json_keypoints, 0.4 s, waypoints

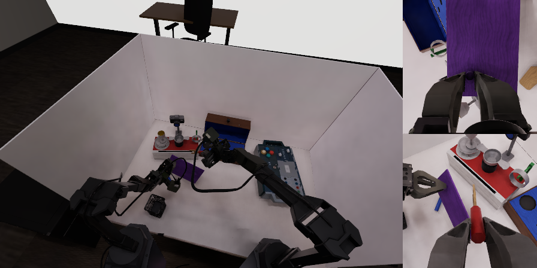R 378 31 301, 41 58 -70, 80 -59 -2, 13. L 385 188 153, 79 -32 -52, -37 44 -82, 12. Camera -66 26 987, 63 3 -78, 9 -100 3
{"right": {"points": [328.3, -38.3, 385.2, 364.4, 41.1, 301.3, 391.1, 21.5, 300.7]}, "left": {"points": [289.7, 225.7, 215.8, 378.8, 194.6, 139.9, 390.5, 180.6, 166.1]}}

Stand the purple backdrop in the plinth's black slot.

{"right": {"points": [329.0, -34.8, 394.8, 374.1, 41.6, 313.4, 390.1, 29.6, 313.4]}, "left": {"points": [305.8, 279.5, 206.8, 406.7, 232.1, 161.3, 410.8, 227.0, 180.1]}}
